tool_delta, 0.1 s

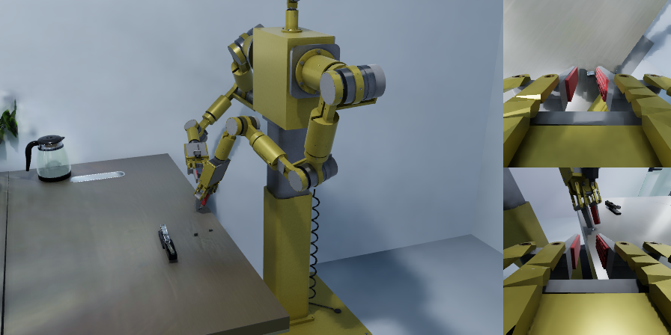R -197 810 2097, 18 34 -92, -98 1 -19, 24. L -185 843 1930, -36 90 23, 54 0 84, 28. Base. Camera 872, 0 34 94, 100 0 0

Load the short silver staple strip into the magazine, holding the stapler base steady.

R501501500500500500503 L502502502500500499501
